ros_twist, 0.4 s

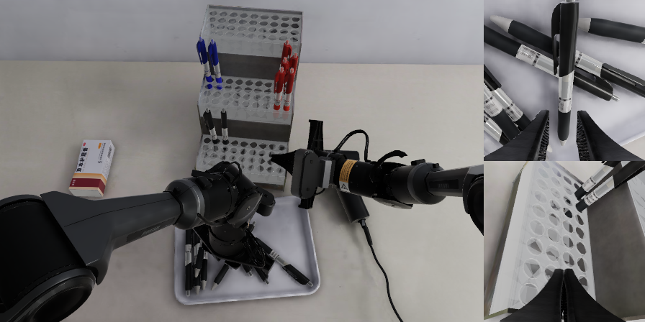R 417 -39 73, 43 79 -44, 78 -8 62, 0. L 225 51 47, -8 5 -100, -50 -86 0, 21. Camera 12 5 718, 52 4 -85, 4 -100 -2

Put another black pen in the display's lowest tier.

right_twist: {linear: {x: 0.001, y: 0.001, z: -0.024}, angular: {x: 0.00, y: 0.00, z: 0.00}}
right_gripper: {position: 0.000}
left_twist: {linear: {x: -0.002, y: 0.001, z: -0.029}, angular: {x: 0.00, y: 0.00, z: 0.00}}
left_gripper: {position: 0.021}
